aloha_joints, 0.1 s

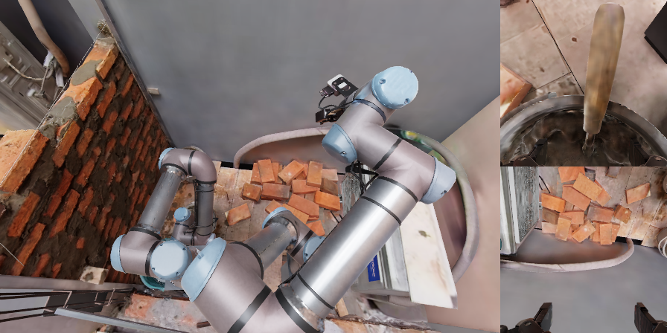R joints 45 -127 110 -94 -70 -41, 372 -292 1044, 50 -1 -87, -1 100 -1, 88. L joints 80 10 125 -225 -98 -63, 261 290 166, 0 -14 -99, -81 59 -8, 88. Camera -108 -19 1615, 49 0 -87, -2 -100 -1
[1.393, 0.169, 2.177, -3.932, -1.715, -1.099, 1.00, 0.781, -2.223, 1.913, -1.640, -1.219, -0.719, 1.00]

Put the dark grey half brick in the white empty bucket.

[1.389, 0.119, 2.238, -3.944, -1.715, -1.103, 1.00, 0.781, -2.223, 1.913, -1.640, -1.219, -0.719, 1.00]
